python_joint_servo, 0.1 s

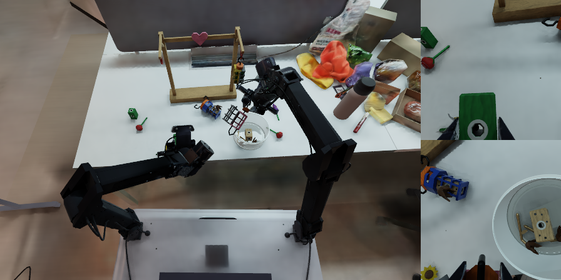R joints 18 110 113 -68 -12 48, 420 -115 191, 28 32 -91, -38 -83 -41, 25. L joints -52 86 51 -27 -58 -44, 308 149 127, 80 33 -50, 26 -94 -21, 28. Camera -95 13 865, 48 2 -87, 1 -100 -1
right.servo_j([0.319, 1.926, 1.970, -1.189, -0.205, 0.840])
right.gripper.move(0.025)
left.servo_j([-0.909, 1.509, 0.886, -0.464, -1.006, -0.777])
left.gripper.move(0.028)

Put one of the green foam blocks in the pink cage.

right.gripper.move(0.000)
left.servo_j([-1.009, 1.549, 0.931, -0.538, -1.094, -0.824])
left.gripper.move(0.026)
